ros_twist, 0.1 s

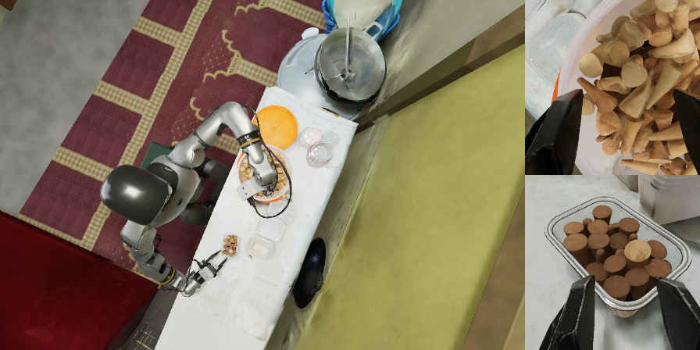R 254 -172 51, 28 85 -44, 95 -32 0, 36. L 258 165 216, 10 -21 -97, -84 50 -20, 51. Camera 249 171 1035, -2 4 -100, 86 50 0

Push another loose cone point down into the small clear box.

right_twist: {linear: {x: 0.000, y: 0.000, z: 0.000}, angular: {x: 0.00, y: 0.00, z: 0.00}}
right_gripper: {position: 0.035}
left_twist: {linear: {x: 0.000, y: 0.000, z: 0.000}, angular: {x: 0.00, y: 0.00, z: 0.00}}
left_gripper: {position: 0.052}
